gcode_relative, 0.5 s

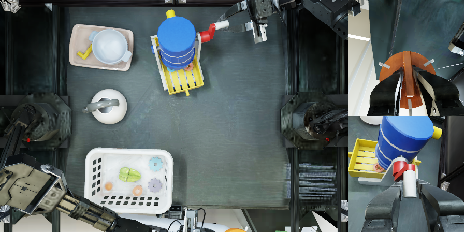R 276 -129 194, -12 85 -52, 94 26 22, 17. L -292 -116 317, 2 -96 29, 96 -6 -27, 12. Camera 8 16 870, 1 -1 -100, 0 -100 1

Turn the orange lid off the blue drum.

T1 G91 G1 X-1.0 Y0.0 Z-1.1 A0.2 B0.4 C0.1 S38.4
T2 G91 G1 X0.9 Y-0.9 Z0.1 A-0.1 B0.0 C0.2 S0.0
